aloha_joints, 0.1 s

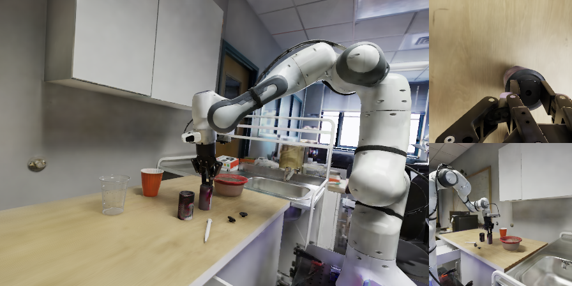R joints -17 4 29 -120 -18 120 -68, 539 63 260, 0 -23 -97, -100 0 0, 30. Camera 85 741 464, 54 -84 -6, -83 -54 9
[-0.288, 0.069, 0.505, -2.097, -0.308, 2.095, -1.183, 0.34]

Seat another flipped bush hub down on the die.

[-0.290, 0.066, 0.505, -2.079, -0.292, 2.071, -1.191, 0.51]
